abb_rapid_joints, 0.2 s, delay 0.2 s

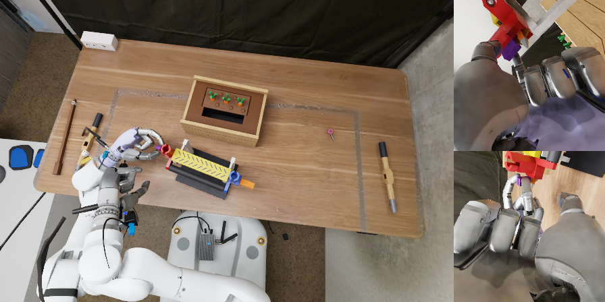R joints -34 14 -66 -102 -125 18 78, 427 210 199, 55 -54 -64, -78 -60 -17, 30, tips -63 -140 230, -59 -179 231, -30 -142 132, -10 -145 128, 10 -152 121. L joints 34 22 8 -35 -41 -54 -67, 516 174 196, -25 -97 -1, 97 -25 2, 19, tips -54 158 213, -52 186 215, -24 158 120, -4 160 116, 15 166 107. Camera 337 -46 882, 26 2 -96, 8 -100 0
T_ROB_R: MoveAbsJ [-34.5,14.2,-66.5,-102.3,-124.9,18.1,77.7], vmax, fine, tool0;
T_ROB_R: g_MoveTo 29.8;
T_ROB_R: Set_thumb [-63.4,-140.3,230.4];
T_ROB_R: Set_index [-59.4,-178.9,230.7];
T_ROB_R: Set_middle [-30.1,-141.9,132.0];
T_ROB_R: Set_ring [-9.6,-144.8,128.3];
T_ROB_R: Set_little [9.7,-151.8,120.8];
T_ROB_L: MoveAbsJ [33.9,22.2,8.2,-35.3,-40.6,-54.0,-66.7], vmax, fine, tool0;
T_ROB_L: g_MoveTo 18.9;
T_ROB_L: Set_thumb [-53.5,158.2,213.4];
T_ROB_L: Set_index [-52.3,186.0,215.0];
T_ROB_L: Set_middle [-24.4,157.6,119.7];
T_ROB_L: Set_ring [-3.6,159.5,116.1];
T_ROB_L: Set_little [15.4,165.6,107.5];

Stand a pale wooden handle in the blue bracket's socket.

T_ROB_R: g_MoveTo 32.0;
T_ROB_R: Set_thumb [-63.5,-140.4,230.4];
T_ROB_R: Set_index [-59.3,-178.6,230.7];
T_ROB_R: Set_ring [-9.5,-144.7,128.4];
T_ROB_R: Set_little [9.7,-151.9,120.7];
T_ROB_L: MoveAbsJ [34.0,22.2,8.2,-35.6,-40.6,-53.9,-66.5], vmax, fine, tool0;
T_ROB_L: g_MoveTo 23.0;
T_ROB_L: Set_thumb [-54.1,157.2,213.8];
T_ROB_L: Set_ring [-3.6,159.6,116.0];
